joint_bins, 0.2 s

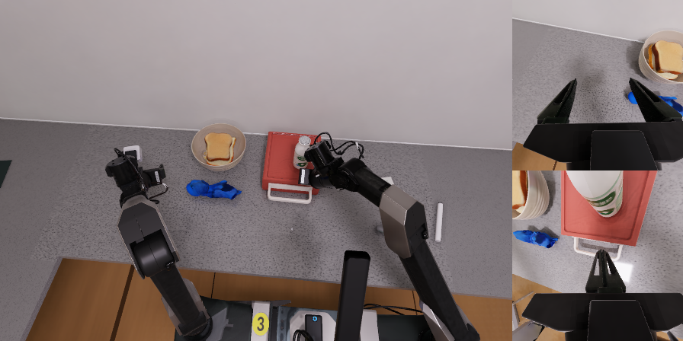R joints 44 139 -134 48 -6 39, 413 38 137, 42 31 -85, 10 -95 -30, 0. L joints 35 98 -52 -15 -17 10, 384 531 183, 79 22 -57, 26 -97 -1, 94. Camera -102 147 1002, 53 5 -85, 8 -100 -1

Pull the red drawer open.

136 129 151 99 126 134 0 128 128 128 128 128 128 254
